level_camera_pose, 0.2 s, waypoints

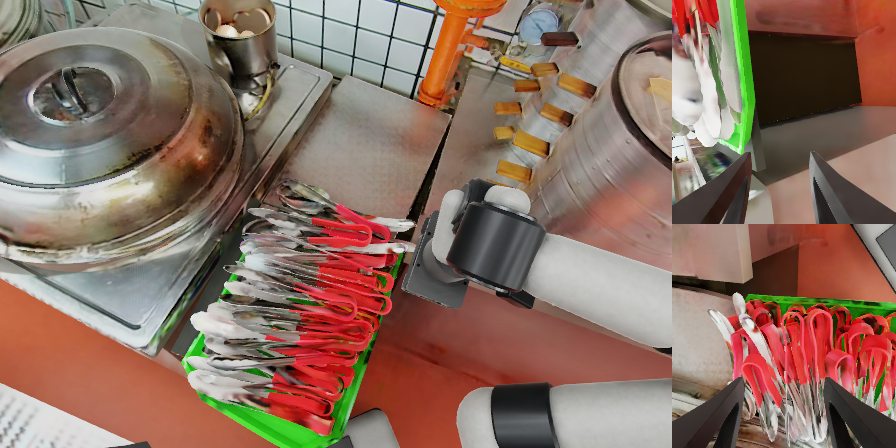R 160 516 228, 2 96 27, -34 26 -90, 51. L -249 746 4, 63 52 57, -32 85 -42, 36. Base. Camera 764, 6 87 49, 100 -7 0
R540629307502596527466526410051 L438686251563552557468585458036 B500500500

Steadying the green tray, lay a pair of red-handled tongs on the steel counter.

R540629307502596528466527410052 L438686251564552557468585458036 B510502506
